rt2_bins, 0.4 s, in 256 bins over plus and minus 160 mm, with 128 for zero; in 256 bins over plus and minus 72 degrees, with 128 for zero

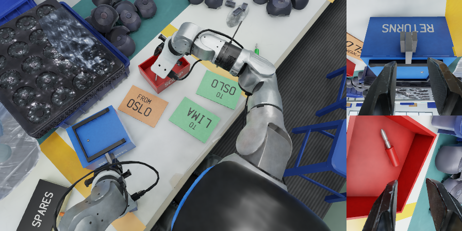R 356 -282 88, 49 8 -87, 86 12 50, 29. L 263 64 121, 47 -22 -86, 42 91 0, 30. Camera 102 10 690, 18 -25 -95, -82 -57 0

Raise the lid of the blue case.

0 128 128 128 128 128 128 163 129 128 128 128 128 128 162
